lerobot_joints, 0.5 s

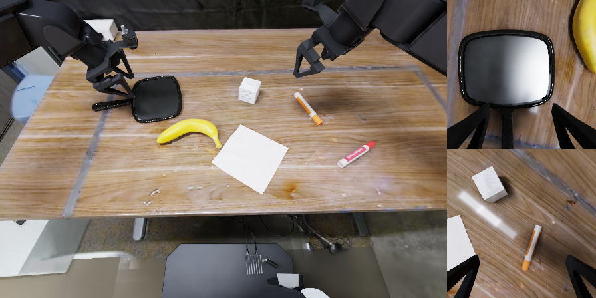R joints -65 41 66 -93 -71 -6 78, 627 -182 158, 26 21 -94, 64 -77 1, 99. L joints 70 -46 -76 61 63 -62 -50, 627 276 93, 9 -38 -92, -98 -22 -1, 71. Torso joints 40. Base. Camera 218 27 463, 50 0 -87, 0 -100 0
{"right_j1.pos": -65.2, "right_j2.pos": 41.4, "right_j3.pos": 65.6, "right_j4.pos": -92.7, "right_j5.pos": -70.6, "right_j6.pos": -6.2, "right_j7.pos": 78.1, "right_grip.pos": 99, "left_j1.pos": 69.9, "left_j2.pos": -45.7, "left_j3.pos": -76.5, "left_j4.pos": 61.2, "left_j5.pos": 63.3, "left_j6.pos": -61.5, "left_j7.pos": -50.4, "left_grip.pos": 71, "t1.pos": 39.9, "forward.pos": 0.0, "left.pos": 0.0, "turn_left.pos": 0.0}

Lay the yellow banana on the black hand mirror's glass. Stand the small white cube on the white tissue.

{"right_j1.pos": -68.8, "right_j2.pos": 34.8, "right_j3.pos": 71.8, "right_j4.pos": -83.2, "right_j5.pos": -72.6, "right_j6.pos": 5.8, "right_j7.pos": 72.6, "right_grip.pos": 99, "left_j1.pos": 69.0, "left_j2.pos": -45.7, "left_j3.pos": -77.8, "left_j4.pos": 74.2, "left_j5.pos": 67.7, "left_j6.pos": -51.0, "left_j7.pos": -56.8, "left_grip.pos": 72, "t1.pos": 39.9, "forward.pos": 0.0, "left.pos": 0.0, "turn_left.pos": 0.0}
